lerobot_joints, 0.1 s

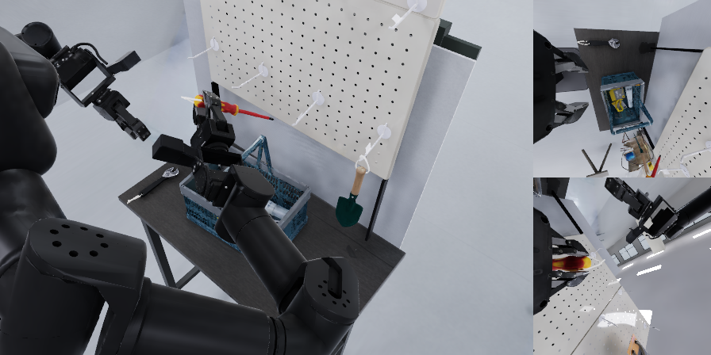R joints -51 -43 83 -115 0 4 -24, 447 74 441, 55 81 21, 36 -45 82, 31. L joints -7 69 -13 -111 131 60 37, 369 252 290, 26 -49 -83, -7 -87 49, 59. Camera 3 -508 1013, 49 45 -75, 67 -74 0
{"right_j1.pos": -51.5, "right_j2.pos": -43.0, "right_j3.pos": 83.4, "right_j4.pos": -115.3, "right_j5.pos": 0.0, "right_j6.pos": 4.4, "right_j7.pos": -24.2, "right_grip.pos": 29, "left_j1.pos": -6.7, "left_j2.pos": 69.2, "left_j3.pos": -12.7, "left_j4.pos": -111.4, "left_j5.pos": 131.0, "left_j6.pos": 59.7, "left_j7.pos": 36.8, "left_grip.pos": 55}

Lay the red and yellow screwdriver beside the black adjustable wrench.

{"right_j1.pos": -53.1, "right_j2.pos": -45.1, "right_j3.pos": 85.0, "right_j4.pos": -114.4, "right_j5.pos": 5.1, "right_j6.pos": 1.6, "right_j7.pos": -23.0, "right_grip.pos": 0, "left_j1.pos": -3.3, "left_j2.pos": 69.6, "left_j3.pos": -8.0, "left_j4.pos": -114.8, "left_j5.pos": 132.3, "left_j6.pos": 56.7, "left_j7.pos": 33.1, "left_grip.pos": 56}
